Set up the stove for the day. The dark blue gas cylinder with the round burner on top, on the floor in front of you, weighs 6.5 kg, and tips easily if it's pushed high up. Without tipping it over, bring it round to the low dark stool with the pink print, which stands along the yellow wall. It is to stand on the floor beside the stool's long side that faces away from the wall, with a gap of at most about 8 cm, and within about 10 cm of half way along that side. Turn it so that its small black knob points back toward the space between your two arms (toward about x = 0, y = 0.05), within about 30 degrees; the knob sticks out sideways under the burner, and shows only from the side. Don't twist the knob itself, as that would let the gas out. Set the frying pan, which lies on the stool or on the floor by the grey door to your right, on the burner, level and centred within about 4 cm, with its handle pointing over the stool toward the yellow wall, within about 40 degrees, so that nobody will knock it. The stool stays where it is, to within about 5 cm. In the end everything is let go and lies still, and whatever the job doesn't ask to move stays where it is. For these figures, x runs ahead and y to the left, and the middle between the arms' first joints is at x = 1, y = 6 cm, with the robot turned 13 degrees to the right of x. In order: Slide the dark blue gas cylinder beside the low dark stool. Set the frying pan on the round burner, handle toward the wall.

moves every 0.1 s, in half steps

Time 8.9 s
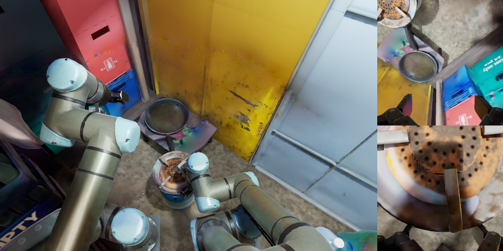C556 R506764336497600504571500570080 L432661382498587549400501495088

R480486514495502497500
R472484514493506494500
R473486512493508494500
R469484511495508495500
R473486510495508495500
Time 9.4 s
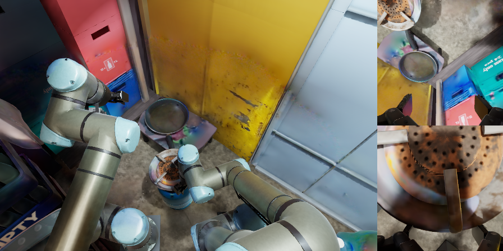C556 R501761338502600499575500566080 L432661382498587549400501495088

R473486510495510497500
R473488512495512495500
R469486511495512497500
R467486511495512495500
R475488511497510497500
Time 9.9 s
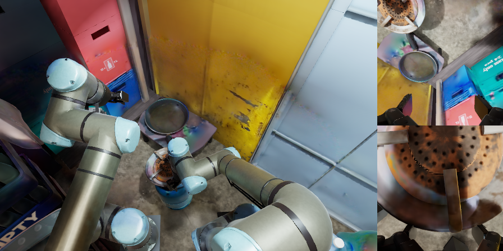C556 R494758340505600493580500560080 L432661382498587549400501495088

R474490508497514497500
R472492506497516497500
R466490507495520497500
R470492508497518497500
R471494502498522500500
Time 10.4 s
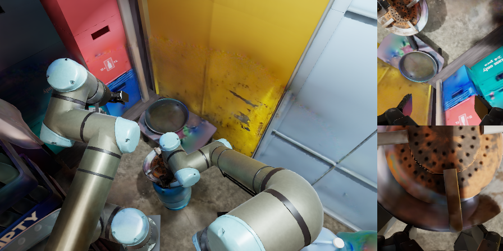C556 R488757341506599489588500548080 L432661382498587549400501495088

R471496493500524500500
R474498490500522500500
R471498492500522500500
R471500493500524500500
R472498496502524500500
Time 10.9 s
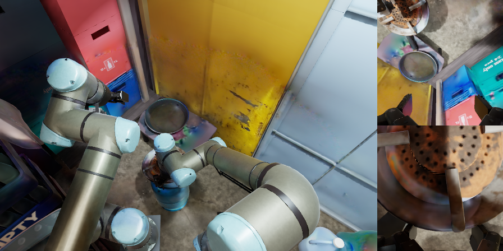C556 R482757338504599487595500531080 L432661382498587549400501495088

R472498498502524500500
R470498497502524500500
R469498499500524500500
R471500500500524500500
R469498501502524500500
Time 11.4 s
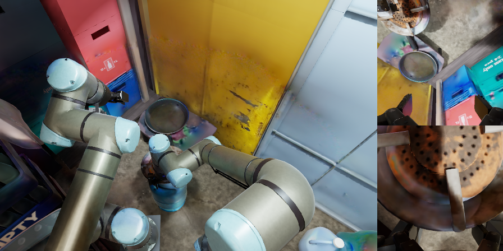C556 R476757337502599487599499513080 L432661382498587549400501495088

R471500500502522500500
R471498502502522500500
R470498506500526500500
R470498506500524500500
R472498506502524500500
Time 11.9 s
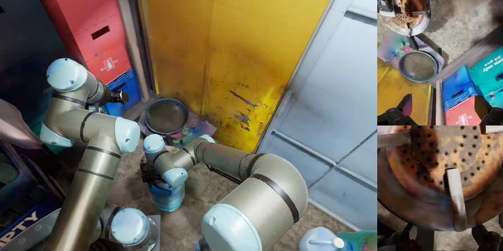C556 R469757337500599487600499494080 L432661382498587549400501495088

R470500506502524500500
R472500508502524500500
R471500510500522500500
R471500510500524500500
R473500510500522498500
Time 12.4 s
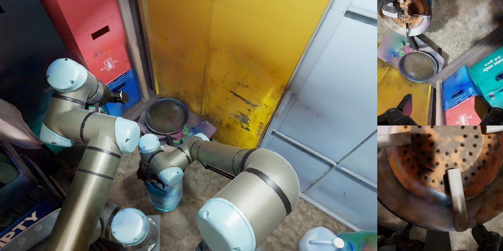C556 R463757338497599487597499475080 L432661382498587549400501495088

R473498510502524498500
R473498512502524500500
R475498513502524500500
R474500515500522500500
R474500517500524500500
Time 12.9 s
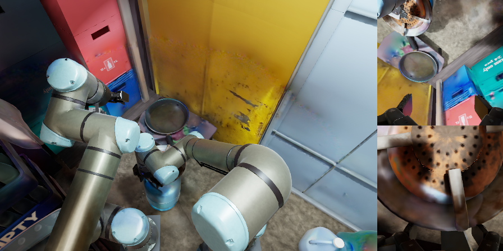C556 R457757340495599488591499458080 L432661382498587549400501495088

R476500517500524500500
R476500517502524500500
R475500519502524498500
R477500520502522498500
R477500520500524500500
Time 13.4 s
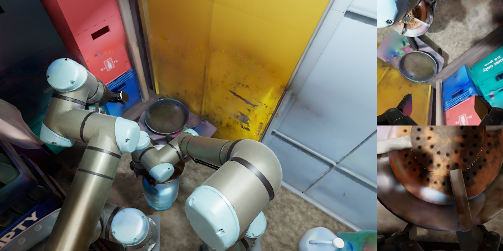C556 R451757343494599489581499442080 L432661382498587549400501495088

R477500521500524500500
R479500522500524500500
R480498524502524498500
R480500524502526500500
R480500524502522500500
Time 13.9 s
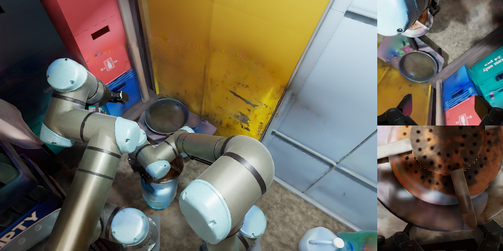C556 R446757348491599491568499427080 L432661382498587549400501495088

R482500525500522500500
R484500527500524498500
R486500526500524498500
R486500528502524498500
R487500530502524500500
